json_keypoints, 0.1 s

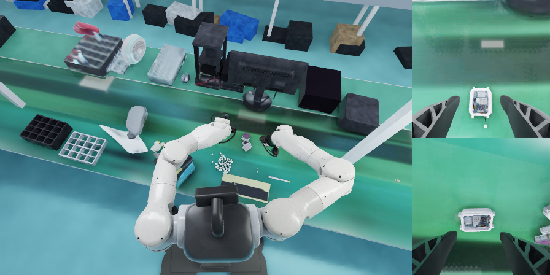R 501 -359 47, 41 1 -91, 13 99 7, 55. L 600 -108 63, 53 -20 -82, -35 -94 0, 51. Camera -110 26 1211, 49 -2 -87, -7 -100 -2
{"right": {"points": [452.4, -360.5, 157.1, 496.4, -395.7, 44.8, 505.9, -321.8, 50.2]}, "left": {"points": [536.2, -84.1, 162.1, 587.6, -141.1, 63.2, 612.5, -74.6, 63.4]}}

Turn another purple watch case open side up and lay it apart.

{"right": {"points": [451.3, -360.3, 166.5, 495.6, -395.2, 54.2, 505.3, -321.5, 59.9]}, "left": {"points": [536.4, -84.0, 162.3, 587.7, -141.5, 63.4, 613.0, -73.9, 63.6]}}
